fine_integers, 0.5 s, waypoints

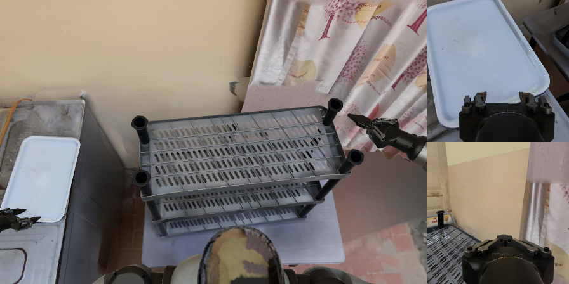R 453 -335 716, 61 78 -17, 79 -61 0, 0. L 258 689 296, 46 -20 -86, -39 -92 0, 62. Camera -48 53 1510, 45 -1 -89, 2 -100 2
45268,-33502,71592,-18345,-9016,-15554,0,25785,68909,29560,28757,-5913,7790,6230

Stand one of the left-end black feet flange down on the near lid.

45233,-32805,72057,-18210,-8998,-15561,0,26023,68976,31970,28747,-5897,7791,6325
